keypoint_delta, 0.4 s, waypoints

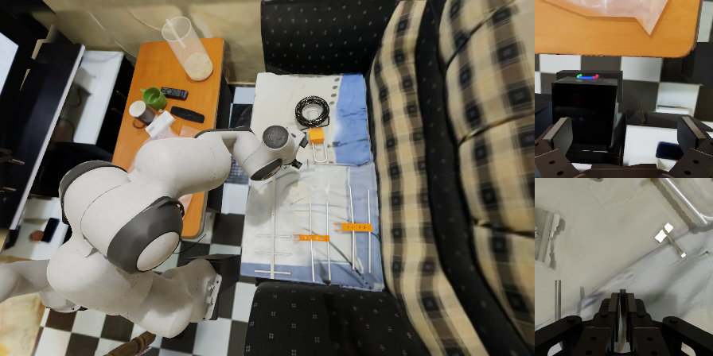R -5 870 323, 10 98 14, 79 1 -61, 5. L -912 621 215, 0 100 0, -1 0 -100, 85. Camera 1034, -10 95 28, 99 11 0

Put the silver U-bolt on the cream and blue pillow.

R484480646502501496494501504
